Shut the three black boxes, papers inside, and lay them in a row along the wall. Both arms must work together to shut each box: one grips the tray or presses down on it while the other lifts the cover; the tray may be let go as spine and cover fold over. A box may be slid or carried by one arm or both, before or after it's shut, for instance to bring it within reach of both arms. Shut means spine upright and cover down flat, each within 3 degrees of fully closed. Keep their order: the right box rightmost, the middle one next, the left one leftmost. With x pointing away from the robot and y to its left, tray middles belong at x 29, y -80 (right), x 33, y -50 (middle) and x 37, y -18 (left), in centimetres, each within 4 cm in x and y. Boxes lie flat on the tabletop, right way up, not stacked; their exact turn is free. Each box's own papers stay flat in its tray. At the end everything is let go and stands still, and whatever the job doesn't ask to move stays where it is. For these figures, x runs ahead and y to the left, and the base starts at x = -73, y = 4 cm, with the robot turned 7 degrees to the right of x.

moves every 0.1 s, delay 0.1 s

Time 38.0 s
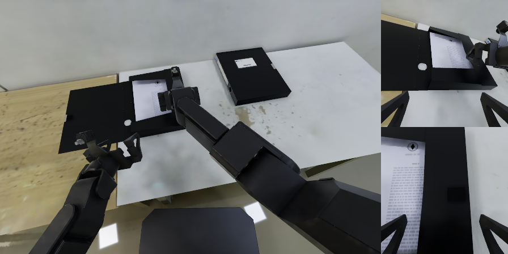C560 R486634360486578561598501522100e548592278 L448615309508537592594467505099e410592196

R499521500 L498509503502499496500
R495510497 L498508504503500496500
R495503497 L498507504504500496500
R497503497499500501460e503497504 L497509505503499496500
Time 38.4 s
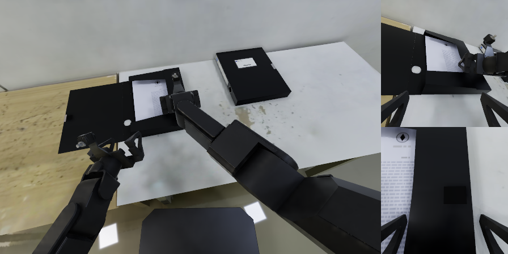C560 R487639362488578561598499521100e546591280 L449615310511530595592462501099e412592196

R497503497499500501460e504496505 L497509505503499496500
R508498505501498499473 L497508506503499496500
R520496511500499501487 L495509507503499496500
R531495517500501503487 L493509509504499496500
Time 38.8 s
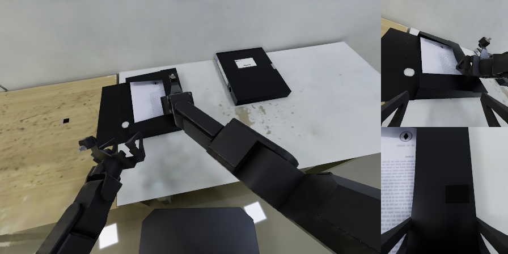C560 R485639361485579559597501524072e547589281 L450617311513523596590456498099e412593196

R537495521500501504487 L491510511504499497500
R536493523500501504490 L489512510502499498500
R534494522500501504490 L487512510
R532494522500501505490 L486510509
